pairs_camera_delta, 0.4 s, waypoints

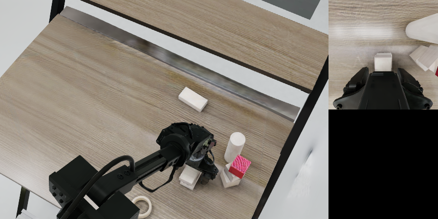R 55 121 853, 1 47 88, 88 42 -24, 56. Camera 841, 0 -48 -88

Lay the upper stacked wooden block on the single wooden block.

position x=+0 y=+1 z=+0 rotation rx=+0.0 ry=-0.4 rz=+0.0 grip=-39
